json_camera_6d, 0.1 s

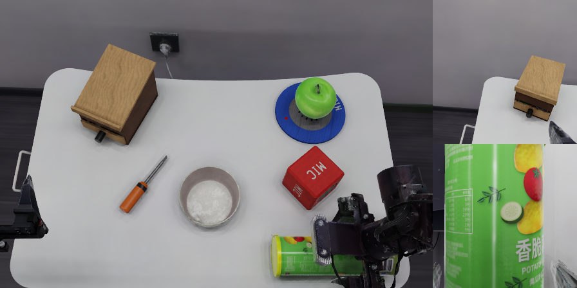R 206 191 824, -44 40 80, -1 -90 45, 87. L -312 57 674, 1 -80 60, 100 -2 -3, 87. Camera 865, 2 -43 -90
{"right": {"position": [0.206, 0.191, 0.824], "rotation": [-0.899, -0.189, -0.396, -0.008, -0.895, 0.446], "gripper": 0.087}, "left": {"position": [-0.312, 0.057, 0.674], "rotation": [-0.034, -0.602, -0.798, 0.999, -0.015, -0.030], "gripper": 0.087}}

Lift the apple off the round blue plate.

{"right": {"position": [0.207, 0.190, 0.819], "rotation": [-0.900, -0.193, -0.390, -0.002, -0.894, 0.447], "gripper": 0.087}, "left": {"position": [-0.312, 0.057, 0.674], "rotation": [-0.034, -0.601, -0.798, 0.999, -0.015, -0.031], "gripper": 0.087}}
